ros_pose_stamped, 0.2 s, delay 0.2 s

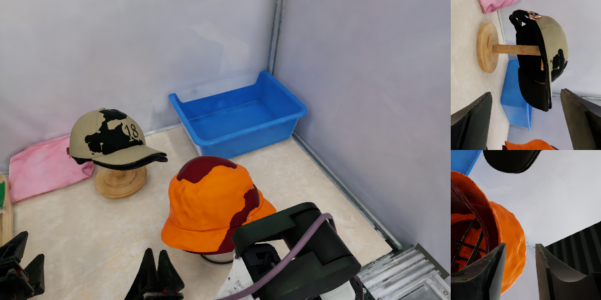R 191 9 176, 100 -3 -2, 4 68 73, 30. L 324 239 163, 99 -8 -15, 15 -1 99, 69. Camera -114 -7 736, 65 -30 -70, -42 -91 -1
right_pose: {position: {x: 0.1908, y: 0.0086, z: 0.1762}, orientation: {x: 0.293, y: 0.652, z: 0.267, w: 0.646}}
right_gripper: {position: 0.0303}
left_pose: {position: {x: 0.3240, y: 0.2394, z: 0.1632}, orientation: {x: 0.557, y: 0.515, z: 0.441, w: 0.480}}
left_gripper: {position: 0.0693}

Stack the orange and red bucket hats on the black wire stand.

right_pose: {position: {x: 0.1910, y: 0.0289, z: 0.1632}, orientation: {x: 0.252, y: 0.682, z: 0.284, w: 0.625}}
right_gripper: {position: 0.0308}
left_pose: {position: {x: 0.3239, y: 0.2395, z: 0.1630}, orientation: {x: 0.556, y: 0.515, z: 0.441, w: 0.481}}
left_gripper: {position: 0.0695}
